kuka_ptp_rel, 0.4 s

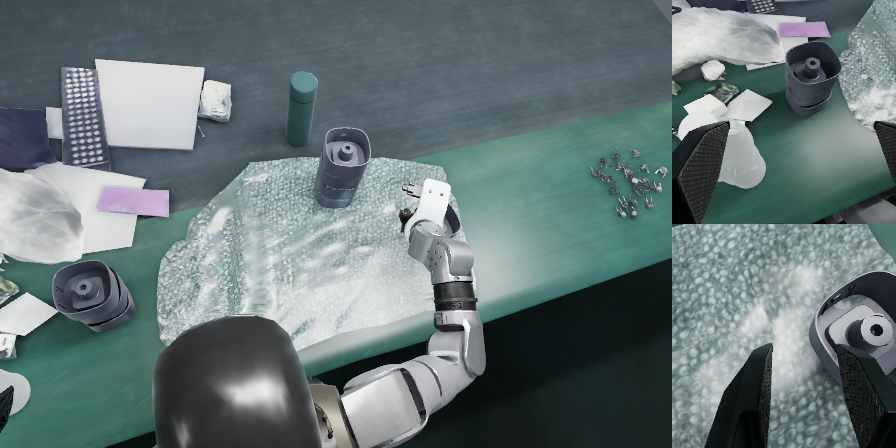R joints -15 -52 -17 10 73 54 -31, 303 -390 76, 59 -35 -73, -52 -86 -1, 34. L joints 36 63 101 -37 -58 84 -63, 162 282 272, 76 -29 -58, -35 -94 1, 82. Camera 2 -4 865, 37 -26 -89, -32 -94 14

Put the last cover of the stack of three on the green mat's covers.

R: PTP_REL {A1 -0.56, A2 -0.67, A3 -0.33, A4 5.26, A5 -2.30, A6 -2.72, A7 2.02}
